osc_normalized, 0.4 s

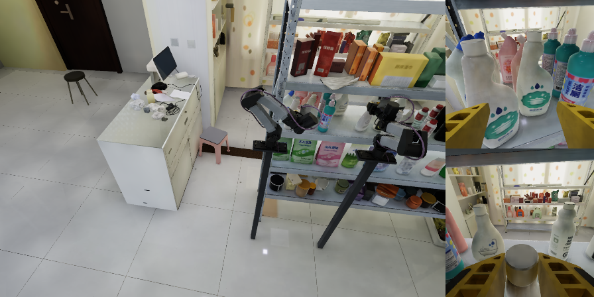R 278 -302 199, 100 9 -3, 9 -100 -1, 29. L 137 131 177, 96 -26 -9, -26 -97 -2, 72. Camera -1119 448 1031, 72 10 -69, 14 -99 0

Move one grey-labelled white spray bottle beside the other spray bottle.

[0.113, 0.010, 0.348, 0.017, -0.318, 0.005, 0.61, 0.000, 0.000, 0.000, 0.000, 0.000, 0.000, -0.54]
